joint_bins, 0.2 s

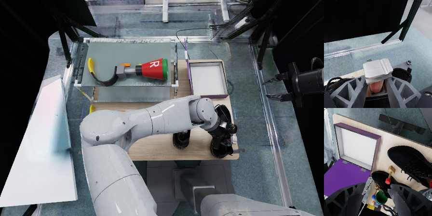R joints 48 -30 -69 -108 -140 5 -39, 411 -201 274, 21 48 -85, -92 -20 -33, 41. L joints 27 -57 12 -96 -39 10 -42, 237 -97 129, -36 -69 -63, -91 40 9, 22. Camera 165 202 792, 32 0 -95, -1 -100 0

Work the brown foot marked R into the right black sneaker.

128 128 128 128 128 128 128 135 129 129 130 126 133 127 132 0
